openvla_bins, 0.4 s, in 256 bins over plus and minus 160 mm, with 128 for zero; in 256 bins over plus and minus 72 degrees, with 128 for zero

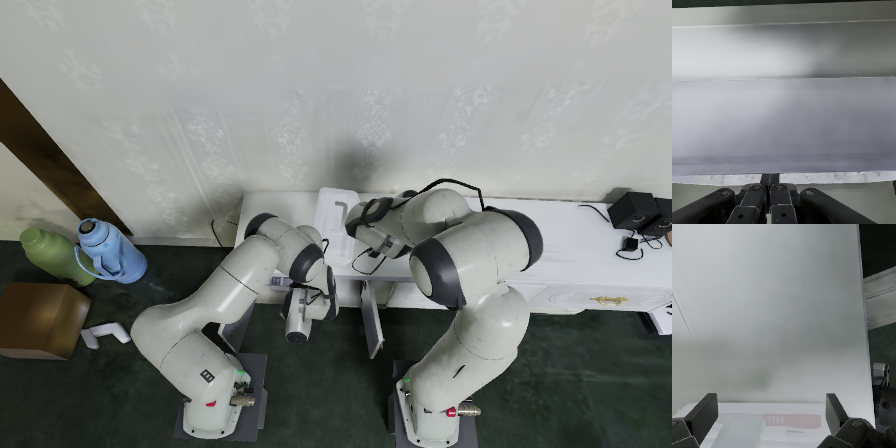R 122 56 1312, -23 34 91, -24 89 -39, 88. L -118 220 1596, 2 -45 89, -100 -6 -1, 2. Camera 1565, 3 -51 -86

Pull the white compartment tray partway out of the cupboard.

128 128 128 128 128 128 255 128 176 104 127 128 127 0
